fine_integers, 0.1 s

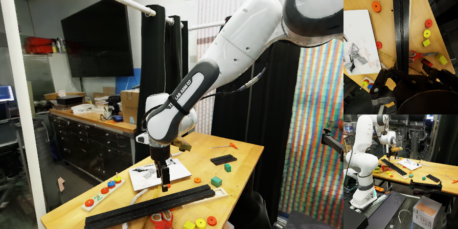R 563 129 125, -2 0 -100, -90 43 2, 83. Camera 118 473 539, 72 -65 -24, -68 -73 -3
56272,12864,12530,16626,-26471,-222,8315

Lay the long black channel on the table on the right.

57089,12524,11552,17158,-26253,47,8315
